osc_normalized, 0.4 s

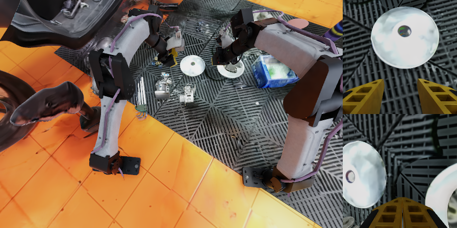R 510 -101 51, 24 36 -90, 27 -92 -30, 0. L 517 98 59, 3 -62 -79, -100 -3 -2, 45. Camera 73 59 560, 29 6 -95, 8 -100 -4

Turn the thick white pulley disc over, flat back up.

[0.004, 0.004, 0.001, 0.004, 0.003, -0.002, 1.00, 0.004, 0.001, 0.000, -0.005, -0.005, -0.006, 0.06]
